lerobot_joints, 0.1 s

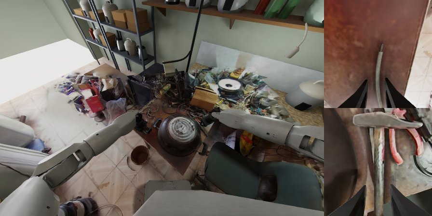R joints -56 -53 92 83 -87 -48 -9, 565 -285 56, 13 14 -98, 43 -90 -8, 34. L joints 34 42 -62 -79 -34 -2 70, 529 230 16, -5 -6 -100, -82 57 1, 25. Torso joints -128. Base. Head 0 54. Camera 159 62 837, 59 0 -80, 0 -100 -1
{"right_j1.pos": -56.0, "right_j2.pos": -53.0, "right_j3.pos": 92.1, "right_j4.pos": 82.5, "right_j5.pos": -86.7, "right_j6.pos": -47.6, "right_j7.pos": -9.0, "right_grip.pos": 38, "left_j1.pos": 33.5, "left_j2.pos": 42.0, "left_j3.pos": -62.5, "left_j4.pos": -79.1, "left_j5.pos": -33.5, "left_j6.pos": -2.5, "left_j7.pos": 69.8, "left_grip.pos": 28, "t1.pos": -128.0, "forward.pos": 0.0, "left.pos": 0.0, "turn_left.pos": 0.0, "pan.pos": 0.0, "tilt.pos": 53.9}

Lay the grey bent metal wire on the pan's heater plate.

{"right_j1.pos": -56.0, "right_j2.pos": -53.0, "right_j3.pos": 92.1, "right_j4.pos": 82.5, "right_j5.pos": -86.7, "right_j6.pos": -47.6, "right_j7.pos": -9.0, "right_grip.pos": 38, "left_j1.pos": 33.4, "left_j2.pos": 42.0, "left_j3.pos": -62.5, "left_j4.pos": -79.0, "left_j5.pos": -33.5, "left_j6.pos": -2.5, "left_j7.pos": 69.5, "left_grip.pos": 21, "t1.pos": -128.0, "forward.pos": -0.1, "left.pos": 0.0, "turn_left.pos": 0.0, "pan.pos": 0.0, "tilt.pos": 53.8}
